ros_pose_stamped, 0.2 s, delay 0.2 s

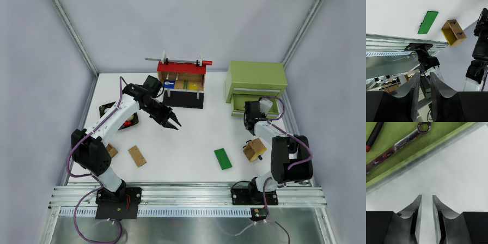R 352 -352 61, 58 -46 -67, -58 -81 5, 17. L 250 42 219, -2 -58 -82, 67 -61 42, 17. Camera -174 2 951, 51 1 -86, 1 -100 -1
right_pose: {position: {x: 0.3524, y: -0.3521, z: 0.0612}, orientation: {x: 0.872, y: -0.272, z: 0.379, w: 0.146}}
right_gripper: {position: 0.0174}
left_pose: {position: {x: 0.2495, y: 0.0421, z: 0.2186}, orientation: {x: 0.890, y: 0.340, z: -0.117, w: 0.280}}
left_gripper: {position: 0.0169}

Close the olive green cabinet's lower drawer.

right_pose: {position: {x: 0.3993, y: -0.3622, z: 0.0725}, orientation: {x: 0.850, y: -0.269, z: 0.430, w: 0.140}}
right_gripper: {position: 0.0184}
left_pose: {position: {x: 0.2496, y: 0.0421, z: 0.2188}, orientation: {x: 0.890, y: 0.340, z: -0.116, w: 0.280}}
left_gripper: {position: 0.0161}
